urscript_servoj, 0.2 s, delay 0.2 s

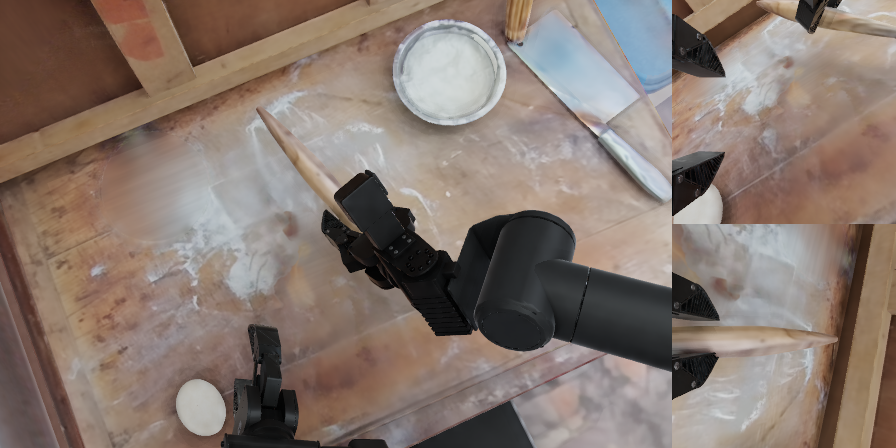R joints -10 -36 49 -103 -54 30 -37, 419 -108 59, 64 17 -75, 29 -96 3, 30. L joints 12 31 -56 -118 -106 33 -57, 289 68 106, 63 -7 -78, -63 54 -56, 70. Camera 188 5 1090, 21 -9 -97, -39 -92 0
servoj([-0.1708, -0.6239, 0.8541, -1.7963, -0.9453, 0.5285, -0.6495]) # right
rq_move(185) # right
servoj([0.2166, 0.5418, -0.9792, -2.0527, -1.8415, 0.5722, -0.9956]) # left
rq_move(89) # left

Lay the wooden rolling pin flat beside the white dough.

servoj([-0.2335, -0.7668, 0.9809, -1.8757, -0.7875, 0.5579, -0.4371]) # right
rq_move(255) # right
servoj([0.1976, 0.5045, -0.8868, -2.1102, -1.5185, 0.5556, -0.9507]) # left
